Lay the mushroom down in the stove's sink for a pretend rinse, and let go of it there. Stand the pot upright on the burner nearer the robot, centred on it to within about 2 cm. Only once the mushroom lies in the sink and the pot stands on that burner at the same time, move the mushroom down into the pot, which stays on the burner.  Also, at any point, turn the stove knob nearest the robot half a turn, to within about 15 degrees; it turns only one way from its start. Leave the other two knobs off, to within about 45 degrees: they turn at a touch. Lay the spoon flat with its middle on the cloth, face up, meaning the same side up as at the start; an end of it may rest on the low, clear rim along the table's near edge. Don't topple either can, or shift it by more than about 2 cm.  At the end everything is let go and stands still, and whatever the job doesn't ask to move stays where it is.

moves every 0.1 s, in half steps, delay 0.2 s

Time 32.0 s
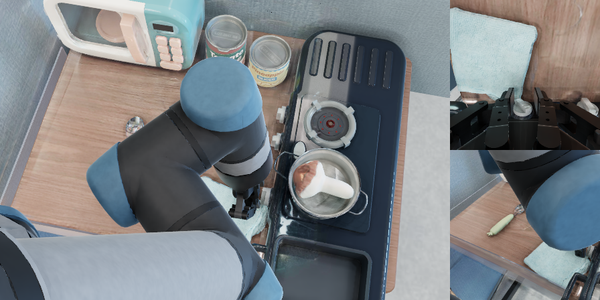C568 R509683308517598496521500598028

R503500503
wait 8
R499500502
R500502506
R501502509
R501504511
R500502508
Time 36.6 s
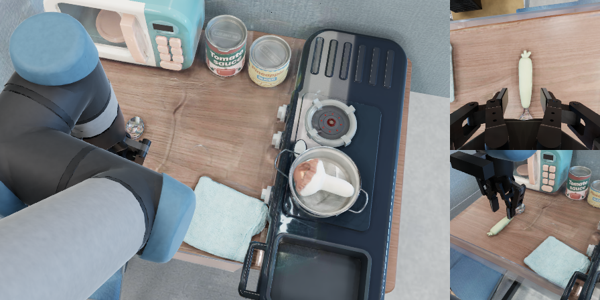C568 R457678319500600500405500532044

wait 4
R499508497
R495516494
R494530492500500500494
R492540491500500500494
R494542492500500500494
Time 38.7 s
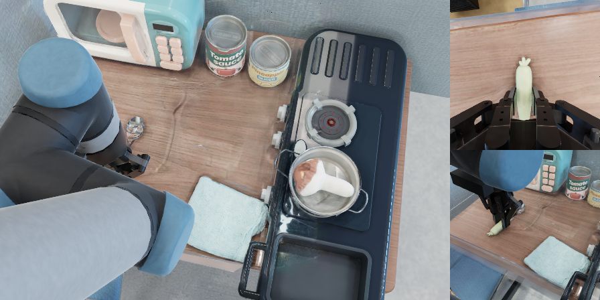C568 R456686317500600500405500532020

R500496500500500500480
hold
hold
hold
hold
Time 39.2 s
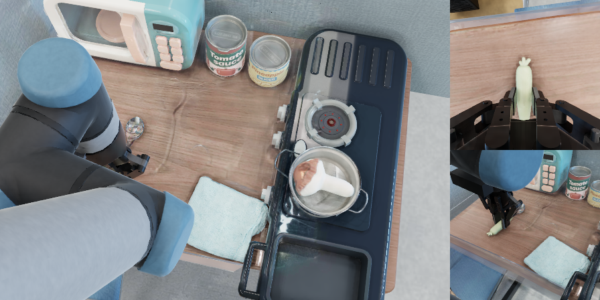C568 R456685317500600500405500532020

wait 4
R500488500
R500476500
R508448494
R518424491
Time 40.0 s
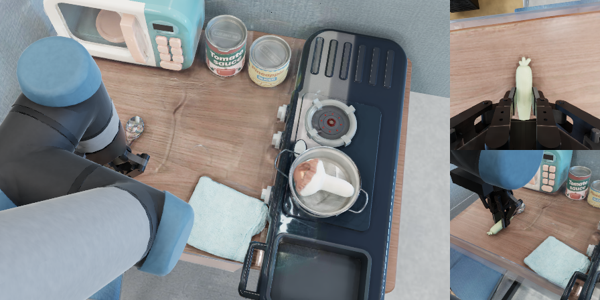C568 R456685317500600500405500532020

R552426474
R585434462
R622456444
R650474429
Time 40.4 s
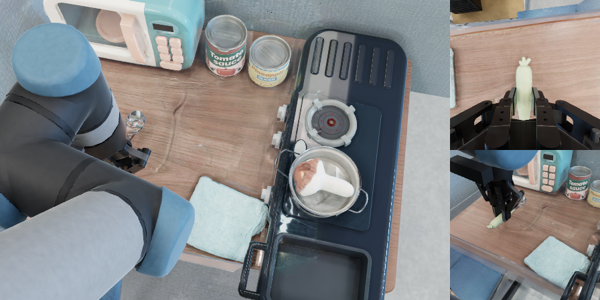C568 R458677316500600500405500532020

R665488419
R673496413
R656510421
R637524429
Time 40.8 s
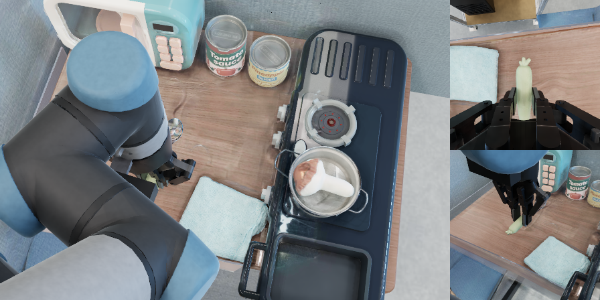C568 R478673308500600500405500532020

R596546448
R561566466
R532568478
R514564488
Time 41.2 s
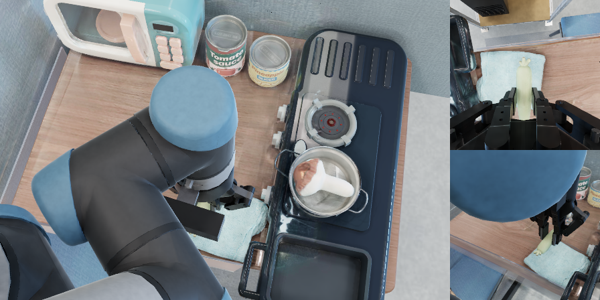C568 R492675301500600500405500532020

R505546491
R500530494
R497518495
R497510495
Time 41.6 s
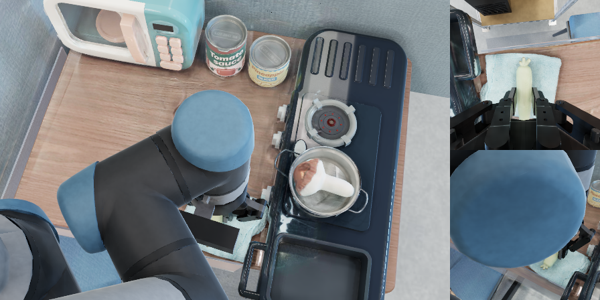C568 R495682300500600500405500532020

R497506497
R497504497
R499504497
hold
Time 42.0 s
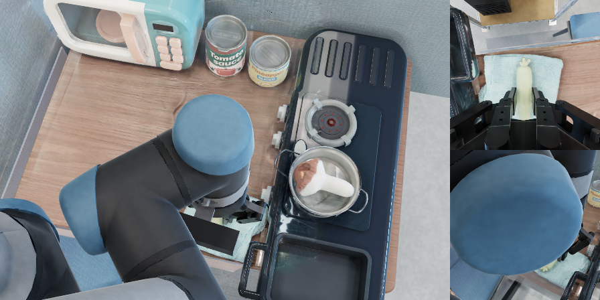C568 R495683300500600500405500532020

hold
hold
hold
hold
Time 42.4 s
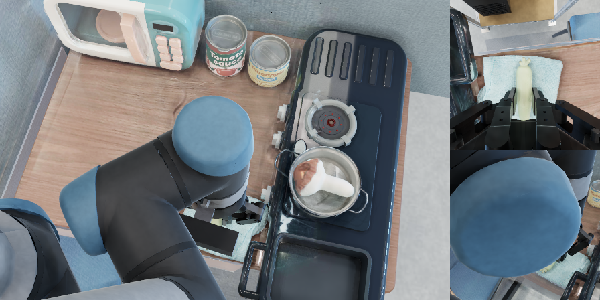C568 R495684299500600500405500532020

R500498500500500500520
R500498500500500500520
R500486500500500500520
R500474500500500500520
R499436502500500500524
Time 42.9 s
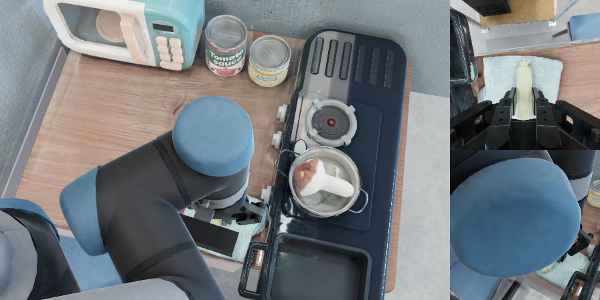C568 R495684299500600500405500532020

R498404506500500500511
R491362514501500498525
R483332522501500498525
R478324525501500498538
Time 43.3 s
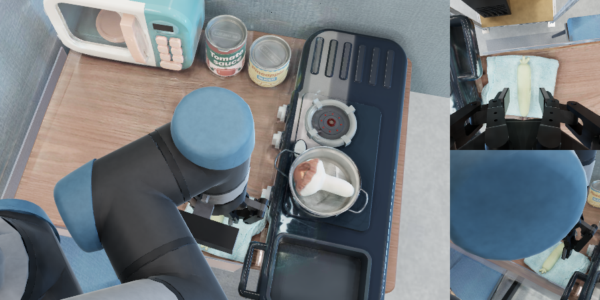C568 R495678299499600500405499532041

R475324528500500500536
R476354522500500500534
R480386517500500500520
R486424512500498500514
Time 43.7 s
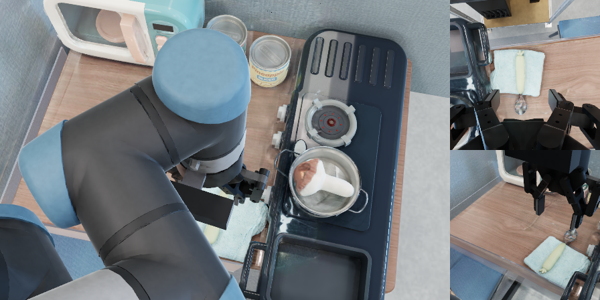C568 R493658302500600500405500532068

R491454508500498500505
R496474505
R499486504
R499492502
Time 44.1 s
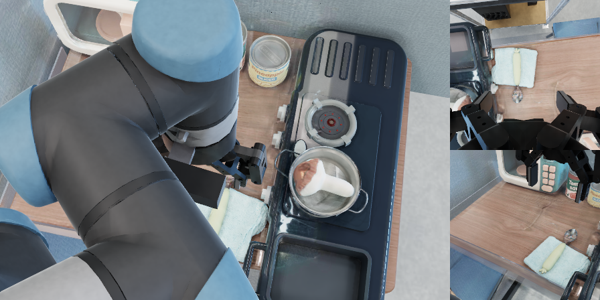C568 R491648304500600500405500531085

R499496502
hold
hold
hold
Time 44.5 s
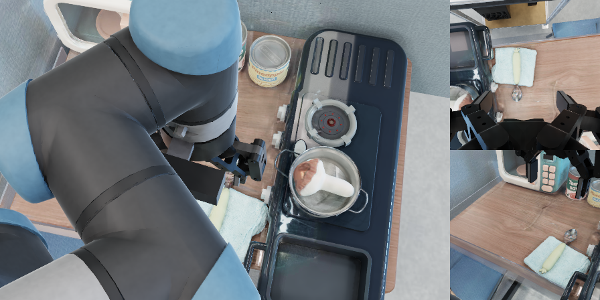C568 R491646304500600500405500531085

hold
hold
hold
hold
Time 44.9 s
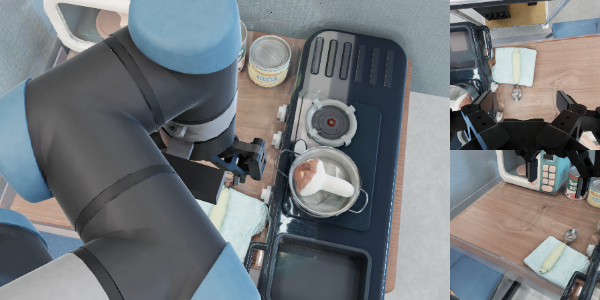C568 R491646304500600500405500531085

hold
hold
hold
hold
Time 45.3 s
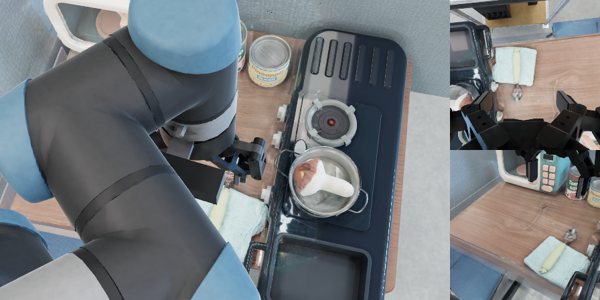C568 R491646304500600500405500531085

hold
hold
hold
hold
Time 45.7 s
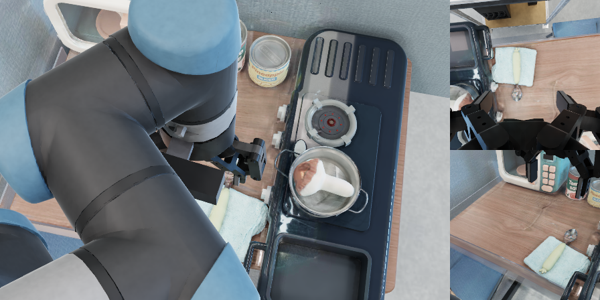C568 R491646304500600500405500531085

done
